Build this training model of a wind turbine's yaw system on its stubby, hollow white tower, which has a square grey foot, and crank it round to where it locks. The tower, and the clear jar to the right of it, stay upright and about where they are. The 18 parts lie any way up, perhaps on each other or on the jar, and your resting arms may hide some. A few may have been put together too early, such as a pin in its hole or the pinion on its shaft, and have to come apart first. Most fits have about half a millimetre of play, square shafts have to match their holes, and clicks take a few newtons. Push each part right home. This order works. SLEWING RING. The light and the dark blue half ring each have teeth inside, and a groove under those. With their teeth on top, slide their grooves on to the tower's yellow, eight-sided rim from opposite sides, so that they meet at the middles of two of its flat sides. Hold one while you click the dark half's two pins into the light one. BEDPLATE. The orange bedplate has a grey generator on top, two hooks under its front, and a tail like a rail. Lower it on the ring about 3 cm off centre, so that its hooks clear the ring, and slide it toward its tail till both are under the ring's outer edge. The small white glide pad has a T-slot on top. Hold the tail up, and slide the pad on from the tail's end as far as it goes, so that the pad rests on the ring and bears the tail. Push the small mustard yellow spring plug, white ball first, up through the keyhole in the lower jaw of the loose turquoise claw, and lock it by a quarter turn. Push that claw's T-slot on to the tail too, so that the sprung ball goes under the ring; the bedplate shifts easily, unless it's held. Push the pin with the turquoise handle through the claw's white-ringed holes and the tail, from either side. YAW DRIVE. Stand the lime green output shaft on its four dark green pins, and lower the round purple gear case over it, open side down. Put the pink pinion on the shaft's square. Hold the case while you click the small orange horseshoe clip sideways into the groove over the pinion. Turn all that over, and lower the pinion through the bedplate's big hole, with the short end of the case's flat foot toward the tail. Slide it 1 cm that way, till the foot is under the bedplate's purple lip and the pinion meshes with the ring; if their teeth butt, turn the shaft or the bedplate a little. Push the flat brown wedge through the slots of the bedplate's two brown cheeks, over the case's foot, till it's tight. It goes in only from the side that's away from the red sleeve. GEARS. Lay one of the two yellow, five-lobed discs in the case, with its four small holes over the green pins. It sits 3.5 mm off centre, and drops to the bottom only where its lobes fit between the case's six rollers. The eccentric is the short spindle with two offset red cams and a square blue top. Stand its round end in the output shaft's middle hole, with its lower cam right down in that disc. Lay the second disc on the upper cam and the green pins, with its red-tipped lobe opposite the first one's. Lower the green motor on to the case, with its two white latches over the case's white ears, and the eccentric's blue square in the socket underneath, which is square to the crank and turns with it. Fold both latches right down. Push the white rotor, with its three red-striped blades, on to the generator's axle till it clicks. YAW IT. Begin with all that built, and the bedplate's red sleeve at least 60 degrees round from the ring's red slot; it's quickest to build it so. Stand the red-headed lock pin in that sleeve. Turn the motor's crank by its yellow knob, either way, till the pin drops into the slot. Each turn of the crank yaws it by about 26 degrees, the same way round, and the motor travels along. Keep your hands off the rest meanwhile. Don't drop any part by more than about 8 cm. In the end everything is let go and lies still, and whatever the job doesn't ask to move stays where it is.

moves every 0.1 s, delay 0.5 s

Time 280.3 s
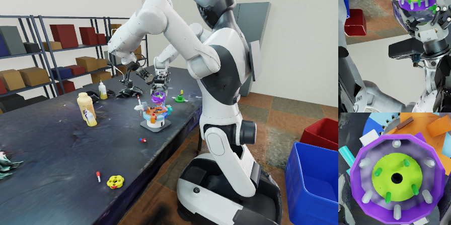C528 R480620531493587451401498510101e544518586 L466578502549577540439498579091e487492429

L497504483496499502500e509489511
L497505483496499502500e510487517
L496505482495499502500
L497504485497499502500
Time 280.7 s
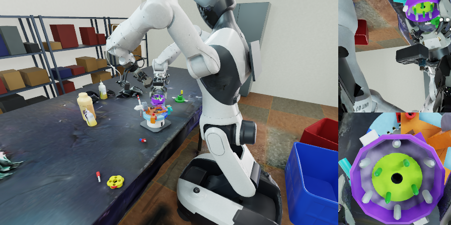C528 R479622527494587451400499510101e542521584 L464580491545583534437502578091e491488429

L498503489498499502500e507491516
L498502491e507490523
L498503491497499501500
L499504491497499500500
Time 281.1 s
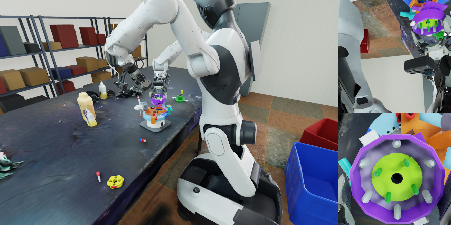C528 R479622528494587451400499510101e542521584 L462581484541586530436504577091e495484432

L499503492498499501500e504495516
L499503492e505494520
L500502494
L500501497
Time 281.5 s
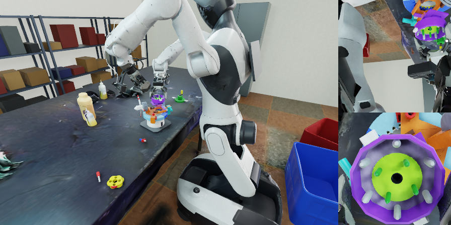C528 R479622528494587451400499510101e542521584 L461582480539588528435505576091e497481437

hold
hold
hold
R500505500
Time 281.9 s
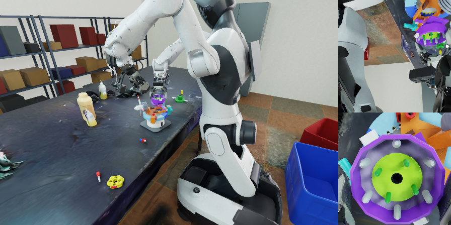C528 R479622528494587451400499510101e542521584 L461583477537589526435505575091e498480442

R499510500
R500513499
R500513499
R501513499
R500513499
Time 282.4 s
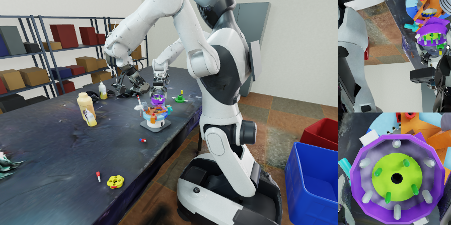C528 R479622528494587451400499510101e541522584 L461583477538589526434506575091e498480442

R501514499
R501513499
R501508499
R500507499
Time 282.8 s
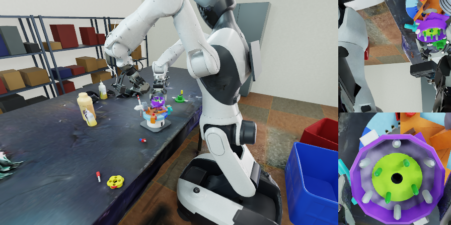C528 R479626528494587451400499510101e540525584 L461583477538589526434506575091e498480442

R500508499
R501509499
R501509499
R502512499
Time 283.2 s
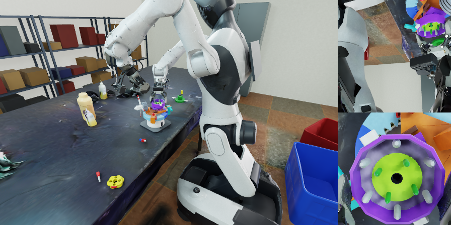C528 R479631528494587451400499510101e539527584 L461583477538589526434506575091e498480442

R503514500
R504513502
R501504501
hold
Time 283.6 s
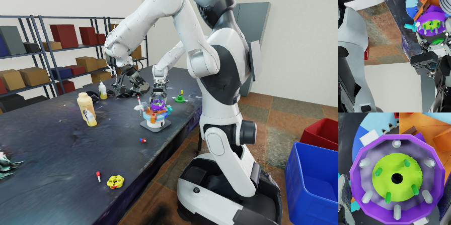C528 R478632528494587450401499510101e539529584 L461583477538589526434506575091e498480442

hold
hold
R499501499500507500490
R499500497499514500490
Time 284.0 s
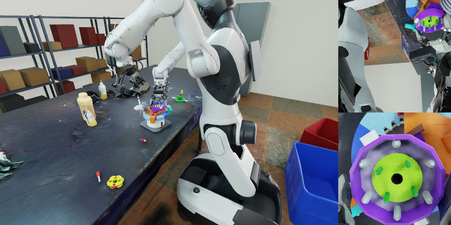C528 R479636527495587451400499510101e538531584 L461583477538589526434506575091e498480442

R501500497498517500490
R502500497498517500490
R502500497499517500490
R502500497500516500490e506501510
R502500496500516499490e505503510
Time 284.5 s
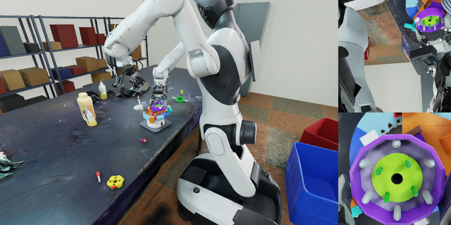C528 R479636527492587451401499514101e538531584 L461583477538589526434506575091e498480442

R502500496499517499490
R501500496499516499490
R502500496499516499490
R501500496500516499490
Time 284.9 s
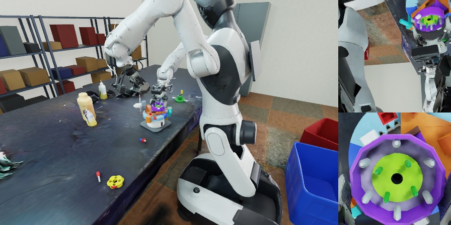C528 R478636525480585452407499538101e540529586 L461583477538589526434506575091e498480442

R501500496500516499490
R501500495500516500490e501509504
R501500495499516500490e500512505
R501500495498517499490
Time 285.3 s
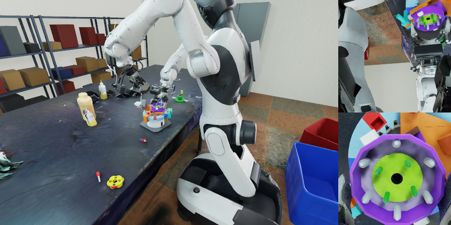C528 R478636524468585459421499561101e542529589 L461583477538589526434506575091e498480442

R501500495499517499490
R500501495500516499490
R500501495499515499490
R503501494499508500490
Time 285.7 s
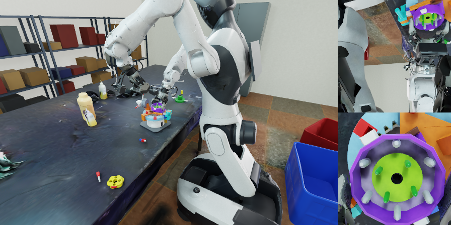C528 R477636523459586469438498578101e542531590 L461583477538589526434506575091e498480442

R506500493
R508500492
R507500493500498500490e500505502
R504500495e501505502
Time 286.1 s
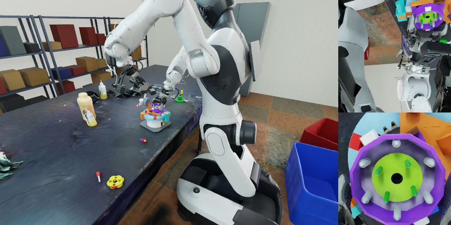C528 R476636522452586479459499591101e541535590 L461583477538589526434506575091e498480442

R502500497
R502500498
R502500498
R502500498
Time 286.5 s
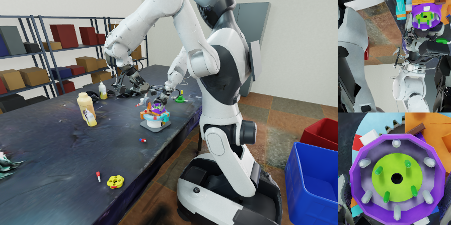C528 R477636521451585481464499593101e540537589 L461583477538589526434506575091e498480442

hold
hold
hold
hold
hold
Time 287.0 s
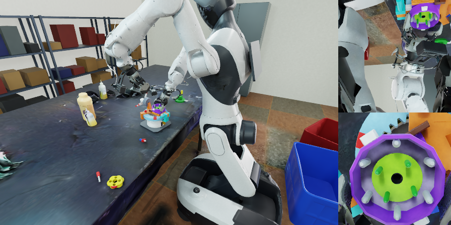C528 R478636520451585481462499593101e541538590 L461583477538589526434506575091e498480442

R500500500500500500518 L497510489499501502500
R500500500500500500518 L493519478498502503500
R500500500500500500516 L492524472498502503500
L495516482
R502496501 L495515482499501502500
R504493502 L493519477499502503500
R504490503 L492522471498502503500
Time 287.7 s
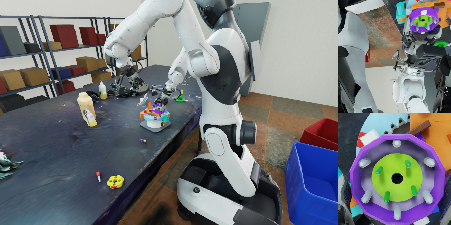C528 R478636519452585481462500593108e541538590 L459585474536590525435505576091e498480442

R502493503 L495514481
R505488504 L494514482499501502500
R510482506 L491518476499502503500
R512477507 L491522471499501503500
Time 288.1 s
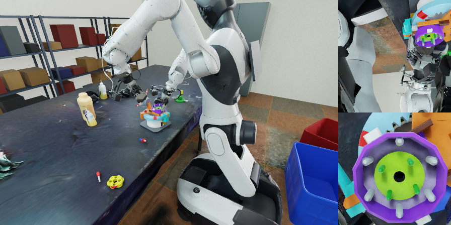C528 R479635519452585480462500592118e541538590 L456593465533592522437504578091e495483439

R507485505 L495515481
R506483511500502498460 L495515481499501502500
R508479519500504497460 L491518476499502504500
R506472523501505497460 L490522471498502504500
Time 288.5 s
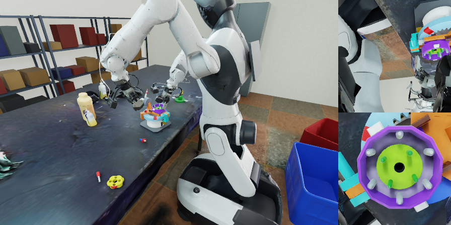C528 R481632520452585480462500592118e542536592 L454598458530593519439503580091e492485436

R504482515501503498460 L495514481
R504484517500503498470 L495514481499501502500
R509484524500505496484 L491518476499502503500
R509479530501506496500 L491522470498502503500
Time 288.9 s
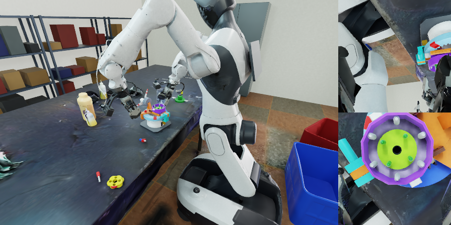C528 R485624523453586481463501593097e547530596 L450606447526595517442502581091e489489433

R505485519501504497500 L494514481
R506491520500505496500e514497510 L494514481499501502500e496511488
R510494526500507494500e518499513 L491519476499502503500e495514485
R510492533500508494500 L491523472499502504500
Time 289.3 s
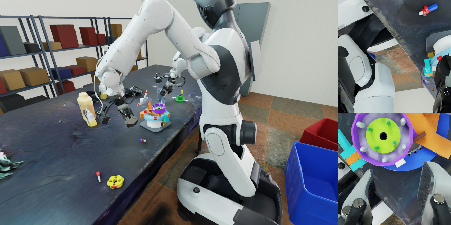C528 R488617530456589484468502595048e553524600 L447613438523596514444501583091e486492430

R506494521500505497500 L495515482
R507499522500506496500 L495515482498501502500
R512503527500507493500 L492519477498502503500
R513503534500509492500 L491523472498502503500
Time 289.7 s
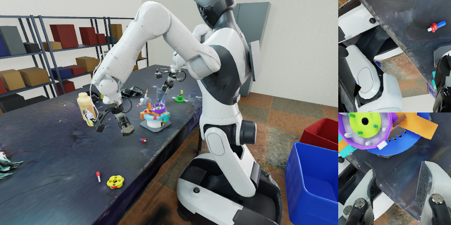C528 R491612540461591487475503597046e560520604 L444619428519597512447501585091e483497426

R507501523500507495500 L495515482
R508504521500507495500e510505508 L494516482499501502500
R512507526500508494500e512508509 L491520478499502503500
R514509531499510493500 L492525472498502504500
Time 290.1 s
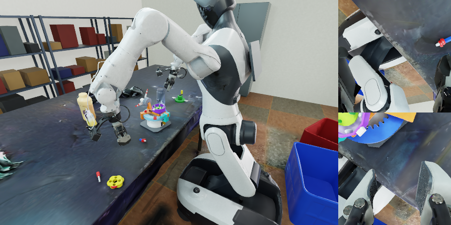C528 R495611549467594490483505598046e566519608 L441626420515598509449500586091e481502422

R509506520499506495500 L495516483499501502500
R509506519499506495500 L495517484499501502500
R513508523499508493500 L492522480498502503500
R515510529499511492500 L493528475498502503500
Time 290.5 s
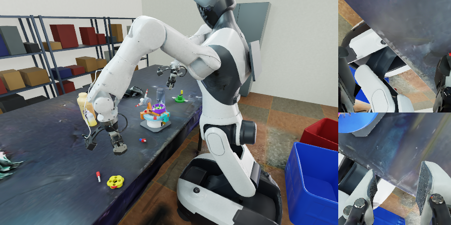C528 R499613559474596493494506600046e570520611 L438633411512599506451500587091e479509419

R509506519499507495500 L496518484e500518489
R510506518499507495500 L497521487498501502500e500519490
R515508521499508494500 L494528489498502504500
R517510527499510493500e513510508 L496535486498502503500
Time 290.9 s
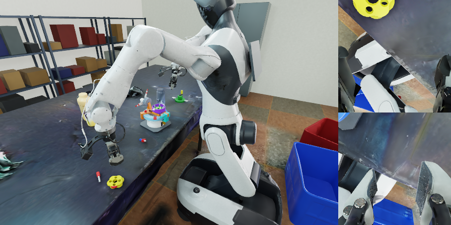C528 R503615566481598493502507600046e574521613 L435639404508600504454500589091e477515416

R510506517499507495500e509508505 L499523490
R512508517498508495500 L501509495
R518510523498510493500
R519510524498511493500
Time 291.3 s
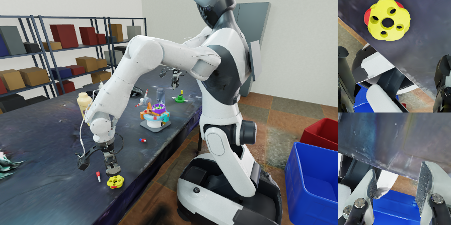C528 R509619576490599493515508599046e578523615 L433650396504600501457501590091e476524413

R519510523498511493500
R522511524497512492500
R519510521498510493500
R519509520498511493500
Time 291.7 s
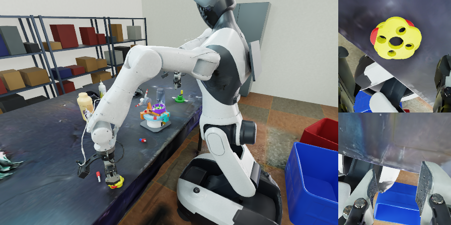C528 R513621582496600493524508597046e581525617 L432657392503600499458502591091e475531412

R523510522497513492500
R519509520497511494500e513510504
R520508519497511494500e513511504
R523509521496513493500
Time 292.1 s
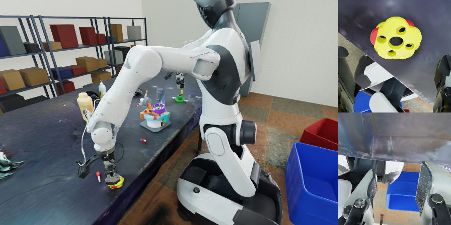C528 R522626593506599489541508591046e586528619 L432657392503600499458502591091e475531412

R518507518498511494500
R520507517497511494500
R524507519496513493500
R519507516497511495500
